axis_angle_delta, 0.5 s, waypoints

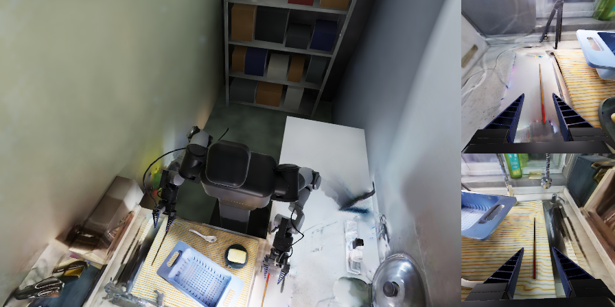R 204 -371 113, 85 -2 -53, -2 -100 0, 62. L 300 249 86, 86 -9 -50, -11 -99 0, 62. Camera 563 111 1373, -59 -15 -79, -25 97 0

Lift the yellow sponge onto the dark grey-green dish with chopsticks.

done
